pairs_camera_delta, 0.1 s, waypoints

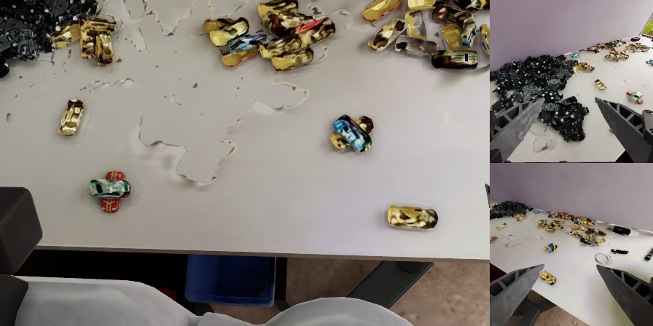R 312 15 657, -18 -46 87, 93 -37 0, 82. L -561 -66 866, 53 -42 73, 83 44 -35, 83. Camera 864, -16 -38 -91

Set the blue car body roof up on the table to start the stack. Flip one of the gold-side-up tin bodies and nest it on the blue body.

R: position x=-3 y=-1 z=+4 grip=-6 | L: position x=+7 y=+2 z=+1 grip=-6
